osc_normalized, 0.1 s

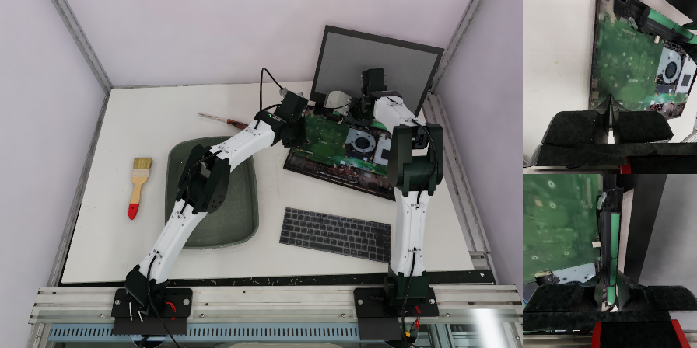R 570 -285 36, 51 21 -83, 85 -29 45, 24. L 485 -102 32, 51 -40 -76, -17 -92 36, 0. Camera -181 -3 958, 51 3 -86, 0 -100 -3

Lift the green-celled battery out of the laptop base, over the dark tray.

[-0.019, -0.001, 0.009, 0.000, 0.000, 0.000, 1.00, 0.000, 0.000, 0.000, 0.000, 0.000, 0.000, 1.00]
